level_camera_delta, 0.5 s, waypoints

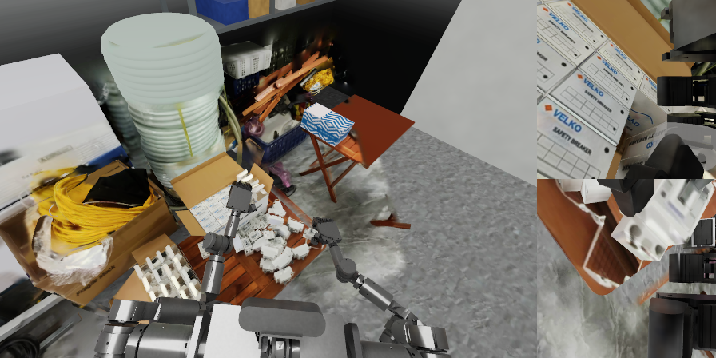R 292 1166 588, -25 96 10, -40 0 -92, 31, tips -59 -70 133, -70 -117 137, -38 -117 124, -6 -90 64. L -112 985 706, -17 90 40, -21 -43 88, 0, tips -61 106 95, -55 109 109, -27 121 113, -11 105 33. Camera 1254, 2 77 64, 100 -3 0

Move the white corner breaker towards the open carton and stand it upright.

R500503498500500501484t500500500i500501500m500500500r500500500 L497499504500502501500t500500499i500500500m500500500r500500500
